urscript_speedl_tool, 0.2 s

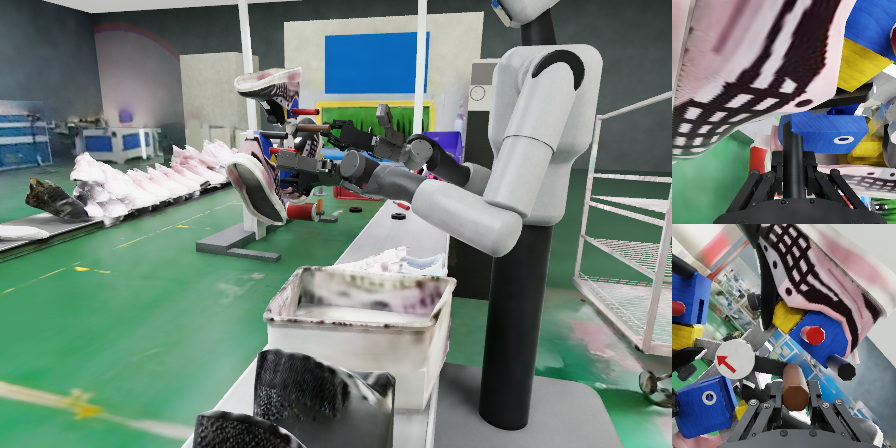R -28 48 1206, -96 -28 3, 23 -74 64, 20. L -112 182 1162, -65 22 73, 15 -90 41, 17. Camera 328, 0 25 97, 100 -1 0

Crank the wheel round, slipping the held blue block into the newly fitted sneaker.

speedl(in_tool([0.000, 0.000, 0.000, 0.00, 0.00, 0.00]), a=5) # right
rq_move(255) # right
speedl(in_tool([-0.037, 0.005, 0.025, 0.00, 0.01, -0.01]), a=5) # left
rq_move(255) # left
